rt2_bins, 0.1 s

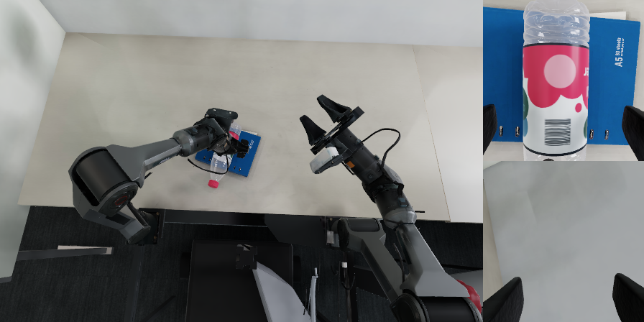R 256 -149 326, 75 66 5, 21 -31 93, 67. L 250 67 90, 21 -10 -97, -24 -97 5, 99. Camera -41 15 878, 29 0 -96, 3 -100 1

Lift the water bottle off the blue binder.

0 129 130 124 123 128 131 86 128 127 122 128 128 128 0
